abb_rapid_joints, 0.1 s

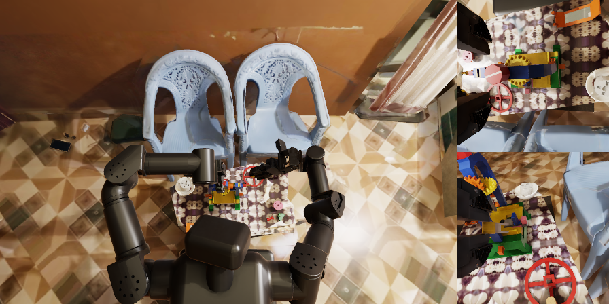R joints -54 -30 37 -45 -126 87 -39, 461 -141 225, -5 64 -76, -12 -76 -63, 18. L joints -106 24 -102 -111 -99 -70 9, 397 16 320, 9 -16 -98, 100 0 9, 56. Camera 35 -27 1405, 43 2 -90, 2 -100 -1
T_ROB_R: MoveAbsJ [-53.9,-30.5,37.3,-44.7,-126.4,86.5,-38.8], vmax, fine, tool0;
T_ROB_R: g_MoveTo 18.5;
T_ROB_L: MoveAbsJ [-105.6,24.1,-102.3,-110.9,-99.2,-70.1,9.1], vmax, fine, tool0;
T_ROB_L: g_MoveTo 56.2;

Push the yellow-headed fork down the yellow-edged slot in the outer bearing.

T_ROB_R: MoveAbsJ [-51.1,-36.6,47.6,-53.7,-169.4,60.3,-73.4], vmax, fine, tool0;
T_ROB_R: g_MoveTo 11.4;
T_ROB_L: g_MoveTo 55.8;
